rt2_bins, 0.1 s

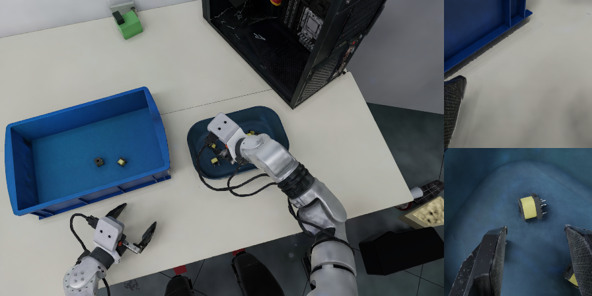R 395 -80 50, 49 37 -79, 60 -80 0, 36. L 275 152 42, 65 -63 -42, -69 -73 3, 82. Camera 118 -9 761, 35 -9 -93, -25 -97 0

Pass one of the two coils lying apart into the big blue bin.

0 130 128 126 128 128 130 147 128 128 128 128 128 128 0
